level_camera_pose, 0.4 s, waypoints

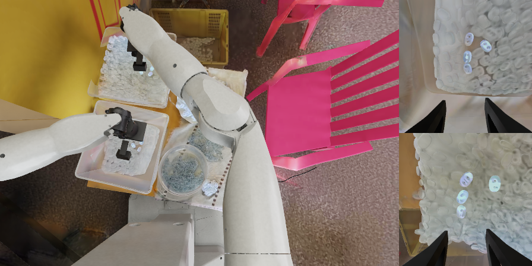R -204 831 453, 0 100 -1, -100 0 5, 40. L -236 849 143, 0 100 -1, -98 0 18, 41. Camera 959, 0 99 17, 100 0 0
R449708363500600499400500505040 L441712286500600499402500518041

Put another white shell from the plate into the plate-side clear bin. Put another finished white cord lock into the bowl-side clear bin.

R450697364500600499400500505041 L441696287499600500401499517041
